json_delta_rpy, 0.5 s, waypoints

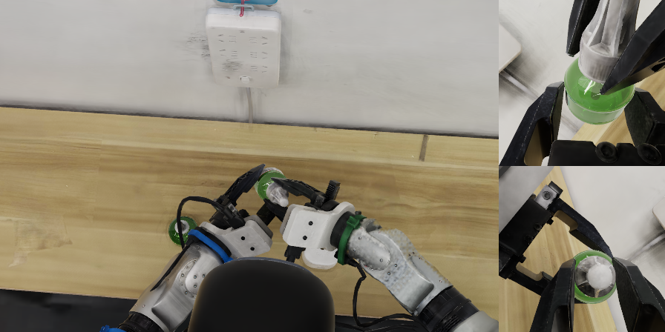R 275 7 167, 42 84 -35, 84 -21 50, 26. L 293 17 138, 86 -49 -13, -46 -65 -60, 43. Camera 15 7 1175, 28 4 -96, 14 -99 0

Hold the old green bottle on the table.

{"right": {"position": {"x": -2.4, "y": -0.5, "z": -3.7}, "rotation": {"roll": 5.5, "pitch": 3.4, "yaw": -7.8}, "grip": 0.20}, "left": {"position": {"x": -1.5, "y": -0.8, "z": -2.6}, "rotation": {"roll": 0.0, "pitch": -0.8, "yaw": -0.4}, "grip": 0.39}}
